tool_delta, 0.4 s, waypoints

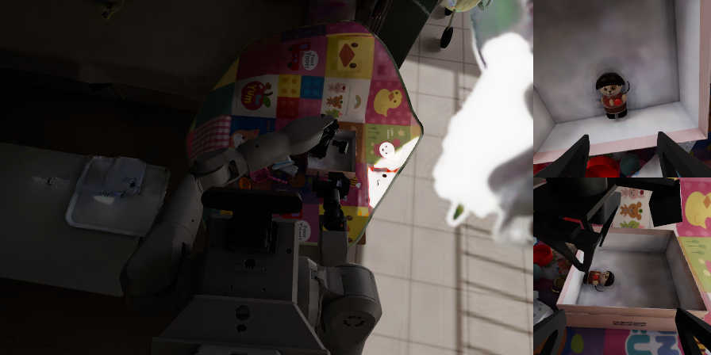R 241 1192 451, 8 37 93, 100 -3 -7, 89. L 204 1224 574, -1 100 3, -34 2 -94, 56. Camera 1322, 0 94 35, 100 0 0

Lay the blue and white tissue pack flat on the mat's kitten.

L445525490511481547518
